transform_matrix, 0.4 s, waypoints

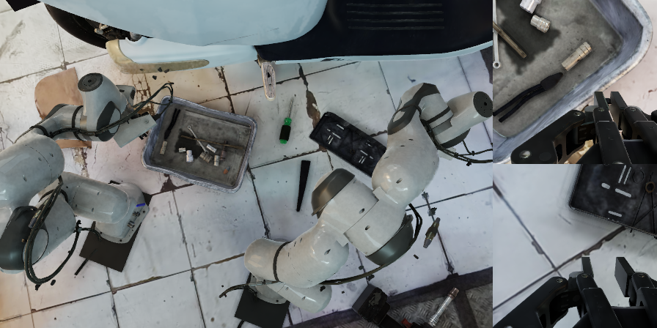R 558 -547 136, -4 18 -98, -7 98 18, 30. L 246 304 115, -15 -17 -97, -82 58 3, 12. Camera 118 -171 1338, 13 8 -99, 35 -94 -3
right matrix: -0.997 -0.068 -0.036 0.558 -0.074 0.982 0.176 -0.547 0.024 0.179 -0.984 0.136; gripper: 0.030
left matrix: -0.559 -0.815 -0.149 0.246 -0.799 0.578 -0.166 0.304 0.221 0.026 -0.975 0.115; gripper: 0.012

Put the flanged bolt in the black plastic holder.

right matrix: -0.997 -0.068 -0.038 0.558 -0.074 0.981 0.177 -0.547 0.025 0.180 -0.983 0.136; gripper: 0.031
left matrix: -0.488 -0.868 -0.091 0.284 -0.839 0.496 -0.222 0.133 0.238 -0.032 -0.971 0.123; gripper: 0.000
